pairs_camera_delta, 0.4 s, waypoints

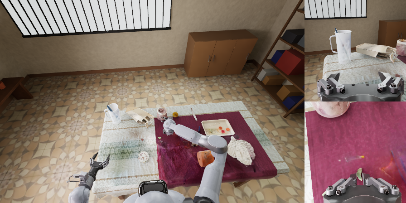R 144 304 1327, 6 42 91, 99 8 -10, 14. L -350 375 1023, 17 -48 86, 99 9 -14, 90. Camera 1193, -2 -68 -73

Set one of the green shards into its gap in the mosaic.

R: position x=+0 y=-5 z=-7 grip=-4
